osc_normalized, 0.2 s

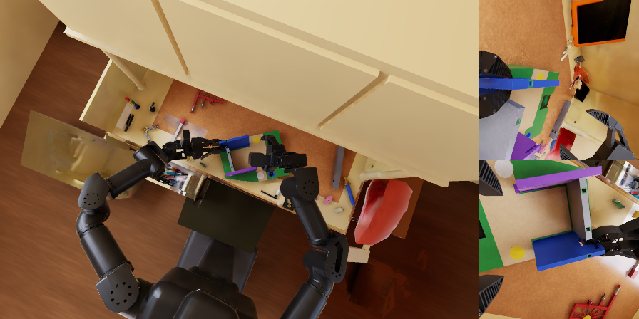R 588 14 140, 12 42 -90, 89 35 28, 93. L 559 182 70, 50 -82 -27, -77 -56 30, 12. Camera 413 46 1126, 11 4 -99, 38 -93 0

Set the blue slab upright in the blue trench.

[0.000, 0.000, 0.000, 0.000, 0.000, 0.000, -0.98, -0.006, 0.002, -0.009, -0.011, -0.019, 0.002, 1.00]
